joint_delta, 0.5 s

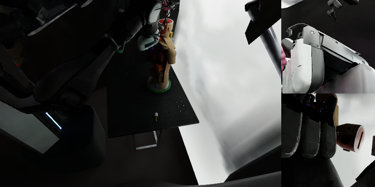R joints 24 -84 91 9 -79 54, 497 29 382, 56 81 19, -17 -11 98, 85, tips 45 137 77, 52 25 83, 28 80 14, 41 79 -2, 54 79 -14. L joints -34 -99 128 134 -70 -25, 589 12 436, 1 -22 -98, 15 -97 22, 46, tips 38 -110 76, 38 -38 78, 23 -73 15, 37 -72 0, 52 -72 -12. Camera 352 -564 630, 14 64 -76, 97 -23 -2

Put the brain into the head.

R500500500500500500499t500500500i500500500 L517510488487509504483t500500500i500500500l500500500
